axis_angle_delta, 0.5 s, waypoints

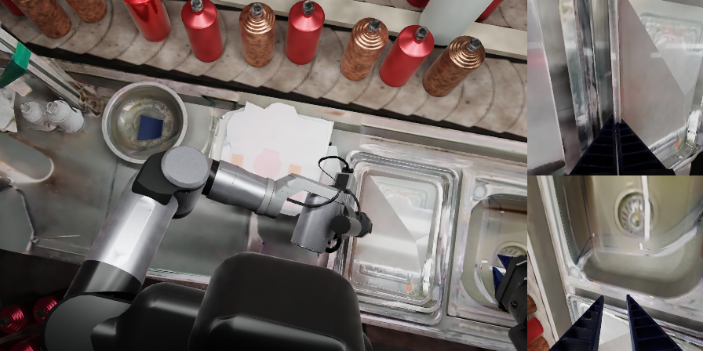R 248 -505 94, 48 -11 -87, -87 3 -49, 30. L 275 -190 18, 14 -40 -91, 0 -92 40, 4. Camera 142 1 1076, 20 4 -98, 20 -98 0

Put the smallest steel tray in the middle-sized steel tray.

right position: 0.0 0.0 0.1; rotation: -0.49 0.38 0.79 0.3; gripper: 3.0
left position: 0.0 0.7 1.1; rotation: 0.47 -0.87 -0.15 0.2; gripper: 1.6
